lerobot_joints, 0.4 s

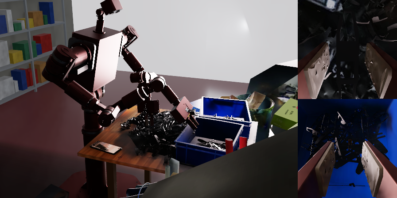R joints 155 -98 -101 -70 -1 83 18, 616 -163 174, 65 8 -76, -3 -99 -13, 27. L joints 38 89 -10 -102 -32 89 24, 297 53 42, 18 -27 -95, -90 36 -27, 35. Camera 923 -1679 872, -32 88 -34, 94 34 0
{"right_j1.pos": 154.8, "right_j2.pos": -98.2, "right_j3.pos": -100.6, "right_j4.pos": -69.7, "right_j5.pos": -1.1, "right_j6.pos": 83.1, "right_j7.pos": 18.3, "right_grip.pos": 36, "left_j1.pos": 37.5, "left_j2.pos": 88.9, "left_j3.pos": -9.8, "left_j4.pos": -102.3, "left_j5.pos": -32.1, "left_j6.pos": 89.3, "left_j7.pos": 24.2, "left_grip.pos": 48}

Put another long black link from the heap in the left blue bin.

{"right_j1.pos": 149.3, "right_j2.pos": -99.0, "right_j3.pos": -101.8, "right_j4.pos": -85.5, "right_j5.pos": -2.8, "right_j6.pos": 93.9, "right_j7.pos": 18.6, "right_grip.pos": 35, "left_j1.pos": 37.2, "left_j2.pos": 89.2, "left_j3.pos": -10.0, "left_j4.pos": -103.0, "left_j5.pos": -32.2, "left_j6.pos": 90.3, "left_j7.pos": 24.0, "left_grip.pos": 0}
